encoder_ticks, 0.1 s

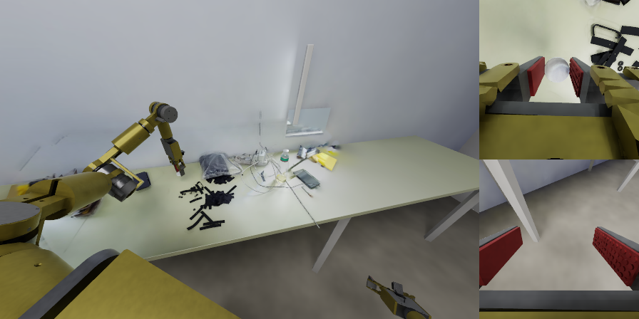R joints -100 91 -104 92 -23 -37 -156, 568 -426 -208, 74 -2 -67, 0 -100 4, 83. L joints -143 -56 118 -75 -46 108 3, 555 602 88, 9 0 -100, -29 -96 -3, 32. Torso joints 94. Base. Head 24 34. Camera 52 22 636, 76 34 -56, 41 -91 0
906,3083,862,3097,1785,1622,273,83,419,1411,3392,1197,1530,3281,2084,32,94,0,0,2048,2321,2435

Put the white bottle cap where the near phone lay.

906,3083,862,3097,1785,1622,273,83,443,1455,3364,1113,1492,3322,2112,27,94,0,0,2050,2320,2434
